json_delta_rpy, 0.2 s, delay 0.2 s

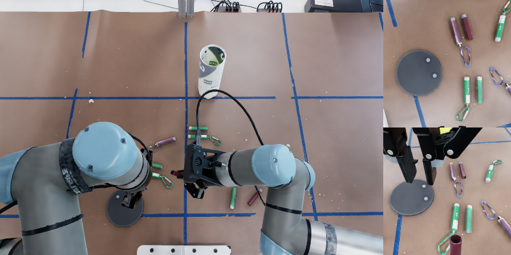R 307 0 101, 7 61 -79, 99 -11 1, 12. L 278 95 161, 0 0 -100, 96 -28 0, 22. Camera 186 -20 795, 35 -1 -94, -2 -100 1

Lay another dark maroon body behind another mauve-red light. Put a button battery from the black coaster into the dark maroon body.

{"right": {"position": {"x": 5.7, "y": -7.9, "z": -4.6}, "rotation": {"roll": -7.4, "pitch": 0.3, "yaw": 2.8}, "grip": 0.00}, "left": {"position": {"x": -1.6, "y": 5.5, "z": -10.1}, "grip": 0.26}}
